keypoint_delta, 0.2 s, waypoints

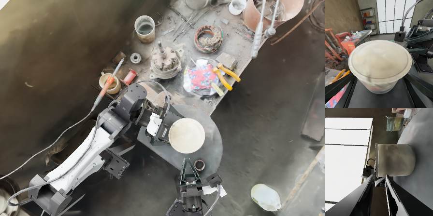R 80 697 -98, -12 -7 99, 4 100 8, 29. L 45 717 3, 91 22 -36, -39 11 -91, 94. Camera 982, 0 99 10, 100 0 0

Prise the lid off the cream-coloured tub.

R500500500500496500500505500 L494511488526497533489519526
